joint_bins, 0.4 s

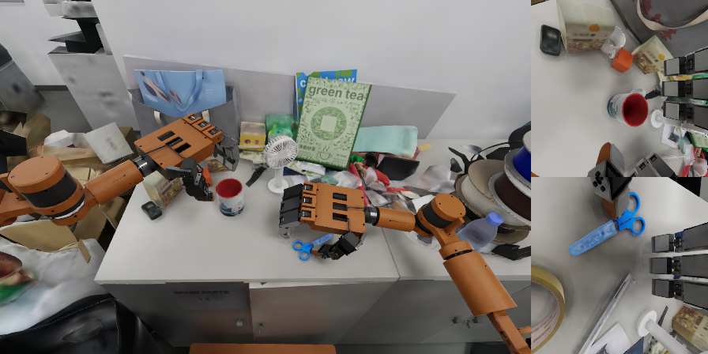R joints 127 -70 -112 -67 -57 -72 82, 456 -124 23, 5 2 -100, -85 -53 -5, 65, tips -132 -48 136, -168 -122 131, -143 -150 129, -121 -177 116. L joints -156 -47 -9 114 19 -29 96, 533 146 171, -11 3 -99, 99 11 -10, 92, tips -133 47 138, -185 152 124, -160 181 123, -132 205 111. Torso joints 615. Base. Head 0 46. Camera 85 1 664, 69 0 -72, 1 -100 1

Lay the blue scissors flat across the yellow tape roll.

127 128 128 130 128 127 126 144 128 128 128 128 128 128 128 128 128 128 128 128 128 128 128 128 128 128 128 194 128 128 128 128 128 128 128 128 128 128 128 128 128 128 128 128 128 128
